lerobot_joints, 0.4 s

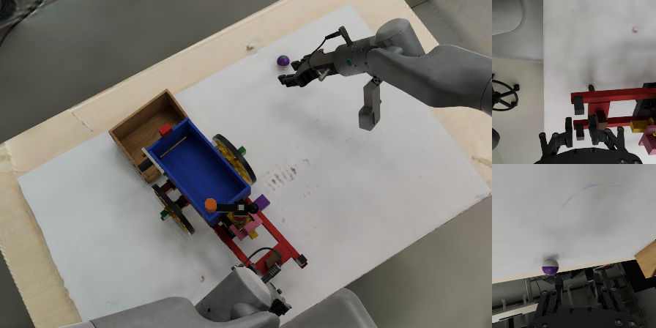R joints 59 50 -85 -62 -96 -27 -14, 578 -276 64, 51 39 -76, -36 90 22, 39. L joints -94 22 118 -121 75 -46 -23, 245 -13 126, 4 -27 -96, 99 17 -1, 21. Camera 189 64 1038, 27 -16 -95, -51 -86 0
{"right_j1.pos": 59.1, "right_j2.pos": 50.0, "right_j3.pos": -85.2, "right_j4.pos": -62.4, "right_j5.pos": -96.3, "right_j6.pos": -27.5, "right_j7.pos": -14.1, "right_grip.pos": 55, "left_j1.pos": -93.7, "left_j2.pos": 22.1, "left_j3.pos": 118.1, "left_j4.pos": -120.8, "left_j5.pos": 75.4, "left_j6.pos": -45.8, "left_j7.pos": -23.4, "left_grip.pos": 29}

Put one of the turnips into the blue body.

{"right_j1.pos": 64.2, "right_j2.pos": 43.4, "right_j3.pos": -89.4, "right_j4.pos": -53.0, "right_j5.pos": -104.3, "right_j6.pos": -30.3, "right_j7.pos": -18.3, "right_grip.pos": 57, "left_j1.pos": -93.7, "left_j2.pos": 22.1, "left_j3.pos": 118.1, "left_j4.pos": -120.8, "left_j5.pos": 75.4, "left_j6.pos": -45.8, "left_j7.pos": -23.4, "left_grip.pos": 28}
